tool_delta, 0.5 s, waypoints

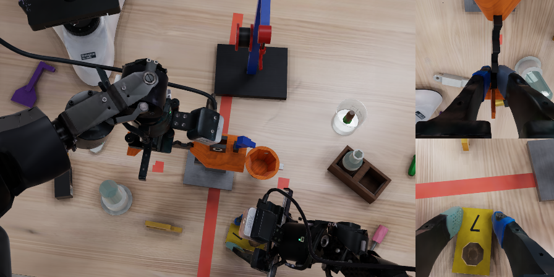R 45 895 132, -75 63 20, 26 1 96, 34. L -77 802 262, 1 100 0, -15 0 -99, 6. Camera 910, 0 95 32, 100 0 0

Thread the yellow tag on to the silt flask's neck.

R539550403485502530466 L500500500500500500494
